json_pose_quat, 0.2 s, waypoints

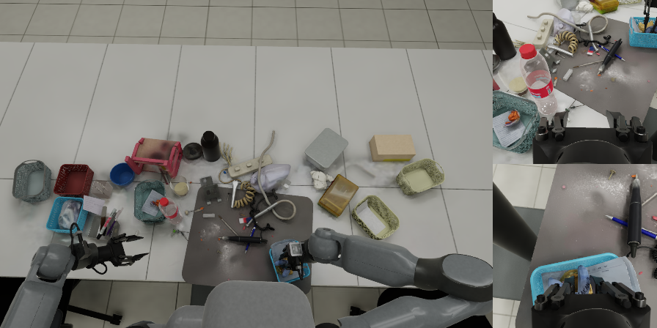R 254 -146 61, -5 33 -94, 99 14 -1, 26. L 279 340 189, 33 -62 -71, -89 -46 0, 59. Camera 73 -24 1303, 43 1 -90, 3 -100 0
{"right": {"position": [0.254, -0.146, 0.061], "rotation": [0.131, -0.646, -0.744, -0.110], "gripper": 0.026}, "left": {"position": [0.279, 0.340, 0.189], "rotation": [0.197, 0.791, -0.478, 0.325], "gripper": 0.059}}

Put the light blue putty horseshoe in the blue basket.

{"right": {"position": [0.254, -0.146, 0.091], "rotation": [0.135, -0.646, -0.743, -0.112], "gripper": 0.027}, "left": {"position": [0.280, 0.340, 0.188], "rotation": [0.199, 0.791, -0.478, 0.326], "gripper": 0.060}}
